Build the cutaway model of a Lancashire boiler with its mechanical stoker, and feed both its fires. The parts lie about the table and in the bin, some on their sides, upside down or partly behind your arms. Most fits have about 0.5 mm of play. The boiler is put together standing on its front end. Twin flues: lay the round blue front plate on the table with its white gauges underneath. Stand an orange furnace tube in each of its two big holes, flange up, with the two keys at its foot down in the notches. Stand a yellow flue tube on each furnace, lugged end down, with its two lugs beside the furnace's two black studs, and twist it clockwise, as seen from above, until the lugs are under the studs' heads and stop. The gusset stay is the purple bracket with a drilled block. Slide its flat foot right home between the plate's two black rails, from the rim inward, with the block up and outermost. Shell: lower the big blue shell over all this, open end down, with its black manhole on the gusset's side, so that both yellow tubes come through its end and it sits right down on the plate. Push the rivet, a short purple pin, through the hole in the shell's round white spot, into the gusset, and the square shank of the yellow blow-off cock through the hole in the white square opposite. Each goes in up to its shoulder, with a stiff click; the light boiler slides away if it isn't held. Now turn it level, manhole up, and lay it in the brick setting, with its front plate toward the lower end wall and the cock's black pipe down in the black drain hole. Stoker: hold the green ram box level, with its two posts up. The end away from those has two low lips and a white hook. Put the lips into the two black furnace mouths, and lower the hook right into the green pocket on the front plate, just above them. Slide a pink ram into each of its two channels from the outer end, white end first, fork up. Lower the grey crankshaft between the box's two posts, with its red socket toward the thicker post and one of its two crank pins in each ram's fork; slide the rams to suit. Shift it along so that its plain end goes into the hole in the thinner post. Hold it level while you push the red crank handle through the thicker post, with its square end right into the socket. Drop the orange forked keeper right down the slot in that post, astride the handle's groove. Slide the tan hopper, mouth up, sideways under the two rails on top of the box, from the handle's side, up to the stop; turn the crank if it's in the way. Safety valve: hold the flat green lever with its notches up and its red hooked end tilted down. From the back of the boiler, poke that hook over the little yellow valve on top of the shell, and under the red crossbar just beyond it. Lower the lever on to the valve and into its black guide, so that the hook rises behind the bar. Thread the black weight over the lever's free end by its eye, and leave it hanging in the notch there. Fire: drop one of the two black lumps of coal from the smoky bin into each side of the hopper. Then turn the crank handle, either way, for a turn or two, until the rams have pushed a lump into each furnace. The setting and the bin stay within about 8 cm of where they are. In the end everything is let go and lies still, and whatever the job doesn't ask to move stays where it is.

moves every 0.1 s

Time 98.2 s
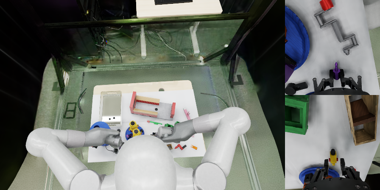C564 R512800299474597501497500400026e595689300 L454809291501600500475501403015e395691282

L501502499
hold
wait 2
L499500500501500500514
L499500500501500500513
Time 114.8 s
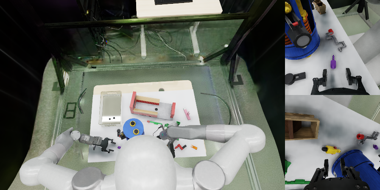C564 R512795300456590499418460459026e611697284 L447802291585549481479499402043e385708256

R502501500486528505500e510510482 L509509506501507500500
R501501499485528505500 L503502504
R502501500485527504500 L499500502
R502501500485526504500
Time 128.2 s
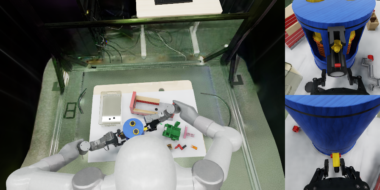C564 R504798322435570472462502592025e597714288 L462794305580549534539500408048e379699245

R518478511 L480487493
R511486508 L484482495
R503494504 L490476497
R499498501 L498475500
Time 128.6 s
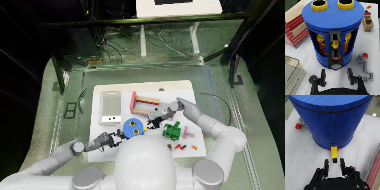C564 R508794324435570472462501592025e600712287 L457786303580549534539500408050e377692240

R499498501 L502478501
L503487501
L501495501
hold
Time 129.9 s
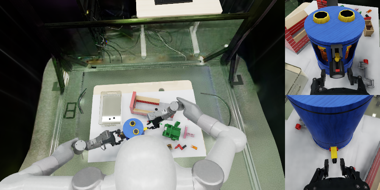C564 R508794324435570472462501592025e600712287 L461783305580549534539500408050e377692240

L507506501
L506506501
L506507501
L506507500
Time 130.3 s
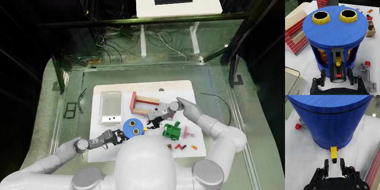C564 R508794324435570472462501592025e600712287 L464785306580549534539500408050e378694242

L506506500
L503504499
L501503499
L499502498
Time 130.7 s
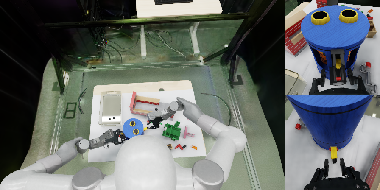C564 R508794324435570472462501592025e600712287 L465786307580549534539500408050e378695243

L500502498
L500502498
L500502498
L500502498
L500502498
L500502499
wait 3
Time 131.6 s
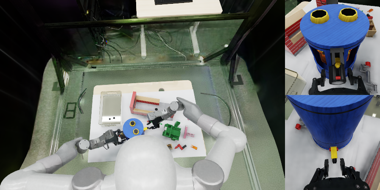C564 R508794324435570472462501592025e600712287 L465786306580549534539500408050e378695243

L500500500500499500460
L500500500500499500460
L501500499499500500462
L500500499499500500467
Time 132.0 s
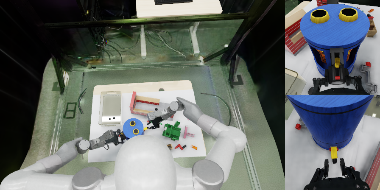C564 R508794324435570472462501592025e600711287 L465786306580549535540500408034e378695243

L500500500500500500467
L500500500500500500467
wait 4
R507498491
R514495483
R525493470
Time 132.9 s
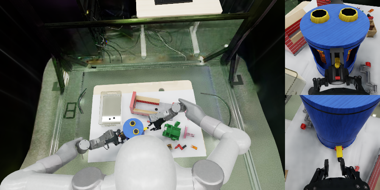C564 R511791320434570472462500592025e604709284 L465786306580549535540500408034e378695243

R530491461
R528494464 L500489500
R522496472 L500478500
R511498485 L502470502504503501490
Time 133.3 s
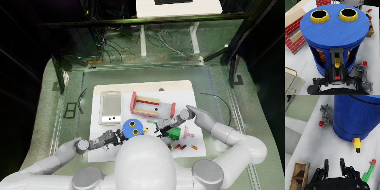C564 R521788308434570472462501592025e614704275 L464783305579551534539499408034e377692241

R505501494 L505465505508506502490
R501502498 L507467504513511505490
R501502499 L508468505517514508490
R501502499 L510468505517515508490
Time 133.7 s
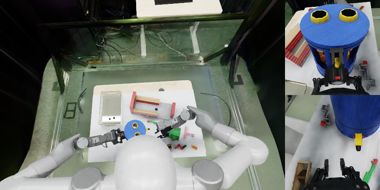C564 R521788307434570472462501592025e615704274 L466772305579554529523518404034e376687237

R501502499 L510468505517515508490
R501502499 L510469505518516508490
R501502499 L510468505518516508490
R501502499 L510468504518515507490
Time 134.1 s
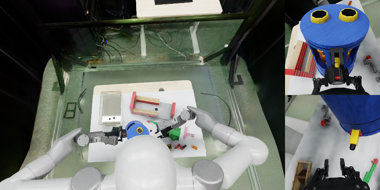C564 R521788307435570472462501592025e615704274 L469762306578558524497541409034e376684236

L510468504518515508490
L510469503518516508490
L510469504518516508490
L510470505517516508490
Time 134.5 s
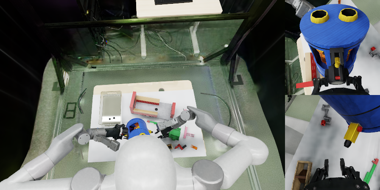C564 R521789307435570472462501592025e615704274 L472752306575563521471559424034e376683235

L510470506517516507490
L511471508518517507490
L510473509518517507490
L510475512517517506490
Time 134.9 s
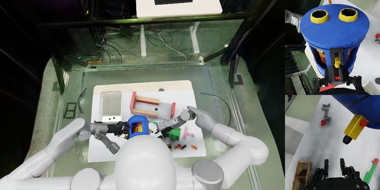C564 R521789307435570472462501592025e615704274 L475743309572567518449569449034e376683240

L510477514516518506490
L510478518516518506490
L510479520516518506490
L509481522516519505490
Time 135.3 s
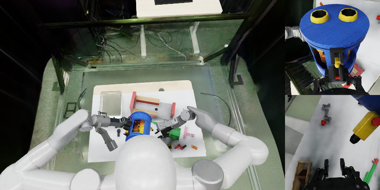C564 R521789307435570472462501592025e615704274 L478737315569571514432570480034e378686250

L509482524516519505490e510511532
L509483526515519505490e512511534
L511483525514519504490
L511484525514519505490
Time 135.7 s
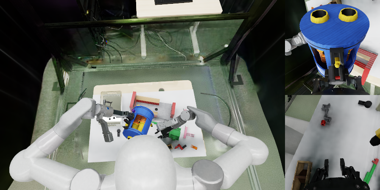C564 R521789307435570472462501592025e615704274 L481732324566575509425565514034e383689263

L511482526514518505490
L514482526514519504490
L516482526514519504490
L523483526514519503490
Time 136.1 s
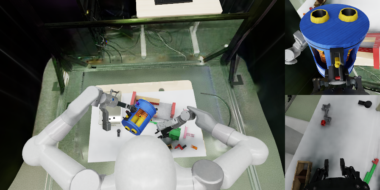C564 R521789307435570472462501592025e615704274 L486728334561579506428552546034e391688277

L528483526514520503490
L537484524511519502490
L538486525512520505490e535443534
L541488526512520504490e542459533
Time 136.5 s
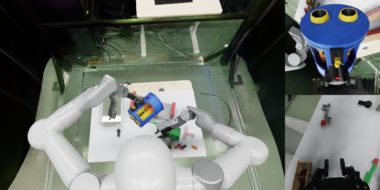C564 R521789307435570472462501592025e615704274 L499724343559581502442540571034e402677290

L541491524511519503490
L532501521510519502490
L525509519510520501490
L513520518510520501490e528479510
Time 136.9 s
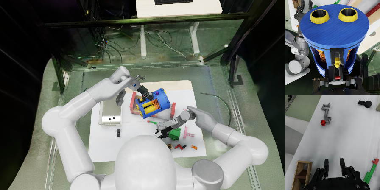C564 R521789307435570472462501592025e615704274 L511727351557582498465527590034e417672299

L504525517510521502490e525482508
L494529518511521503490
L494531517510521502490
L495533515509522501490
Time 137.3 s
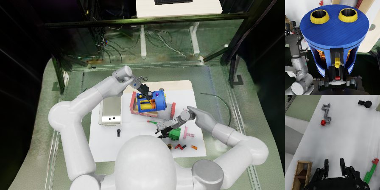C564 R521789307435570472462501592025e615704274 L509740358552585493495511599034e426670302

L495535515509521501490
L495534513508517501490
L496532511506514501490
L499527506503508500490
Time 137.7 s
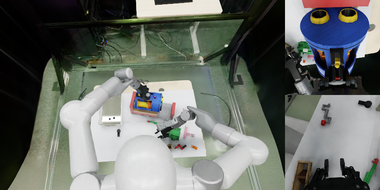C564 R521789307435570472462501592025e615704274 L507753363549587490518501598034e433676304

L501523502
L502512500e505502501
L502503501e504497501
L502496503
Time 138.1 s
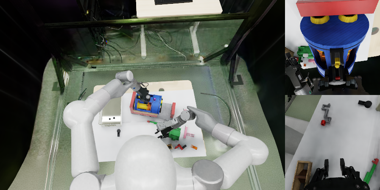C564 R521789307435570472462501592025e615704274 L507759362549587489519502598034e435678305

L502495503
L502495502
L502495502
L502496502
L502496502
L502496502
L502496502
L502496502
L502496502
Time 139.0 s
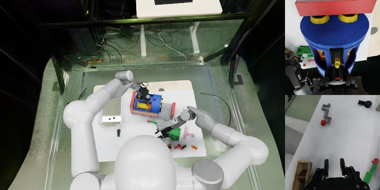C564 R521789307435570472462501592025e615704274 L507759363549587490519501598034e435678305

L501497501
L501498501
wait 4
L500503499
L500507499500500501490
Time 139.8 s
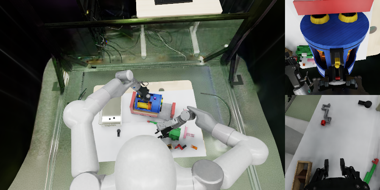C564 R521789307435570472462501592025e615704274 L508758363549587490519501598034e435678305

L500509499
L499510499
L499510500
L499511500
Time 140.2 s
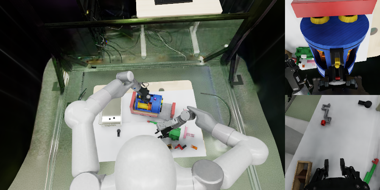C564 R521789307435570472462501592025e615704274 L508761363549587490519501598034e436679305

L499509499
L498506499
L499503500
L499503500
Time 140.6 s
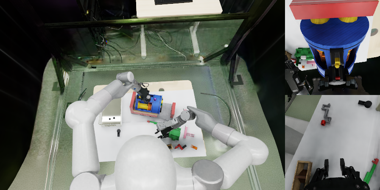C564 R521789307435570472462501592025e615704274 L508762363549587490519501598034e436680305

L499503499
L498503499
L498503499
L499503499
L499503499
L498503499
L498503499
L499503499
L498503499
L498503499
L499502500500500501514
L500501500500500501509
L499501500500500501508
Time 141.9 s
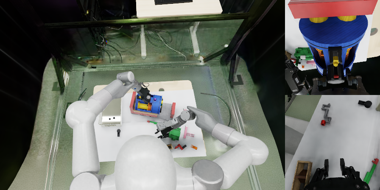C564 R521789307435570472462501592025e615704274 L508762363549587490519500598043e436680305

L498502500
L498503499
L498503499
L498503499
L498503498
L498503498
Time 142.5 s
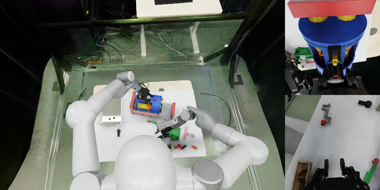C564 R521789307435570472462501592025e615704274 L508762363549587490519500598043e437679305

L498503499
L497503499
L497503499
L498503499
L498503500
L498503499
L498503498
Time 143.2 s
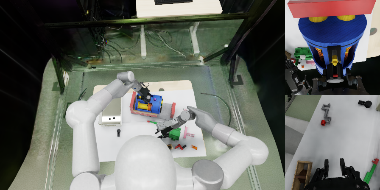C564 R521789307435570472462501592025e615704274 L508761363549587490519500598043e437679305

L498503498
L497503500
L497503500
R509496505500505497500 L493495500
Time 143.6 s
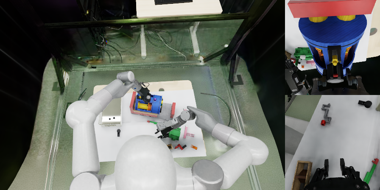C564 R522789307435571473463502593025e616703273 L508761363548587490519500598043e436679305

R518492510500509494500 L490488500
R533487519501516490500 L487483502
R543485526502521488500 L488482502
R551490529502524486500 L492490501
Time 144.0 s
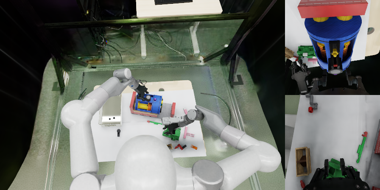C564 R537785315442581489488505599025e622696267 L504755364548587490519500598043e433676305

R551496530501525485500 L497498500
R550505528501524485500 L499502499
R548512528501523485500 L499502499
R537513520501517489500 L499502499
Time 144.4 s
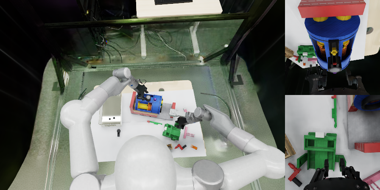C564 R557788326459591507522502598025e625692262 L504754364548587491519500598043e433675305

R526512514501512492500 L499502499
R513507507500507496500 L499502499
R503502502 L499503499e502496500
R498499501 L499503499e502496500
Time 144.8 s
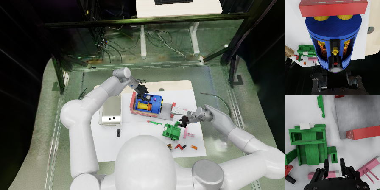C564 R562791329465593511530500595025e625692262 L504754364549587490519501598043e433675305

R498499501 L498502500
R498499501
R498499501
R498499501 L498502501
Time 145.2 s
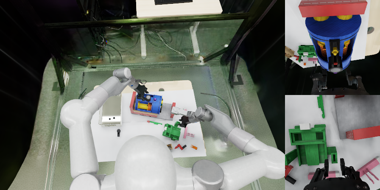C564 R562791329465593511530500595025e625692262 L504754364548587490519501598043e434674305

L498502501
hold
hold
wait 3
R497506501
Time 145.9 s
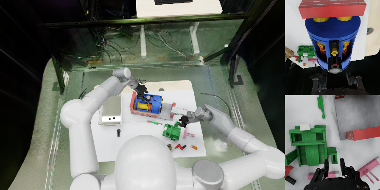C564 R561791329465593511530500595025e624692262 L504754364548587490519501598043e434674305

R496512502
R495514500
R497512499
R497510499
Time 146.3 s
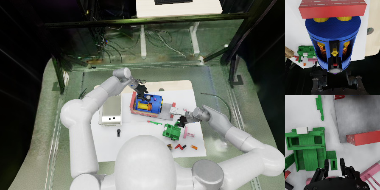C564 R560795330465593511530500595025e623695264 L504754364548587490519501598043e434674305

R498509499
R498509499
R498509499
R498508499
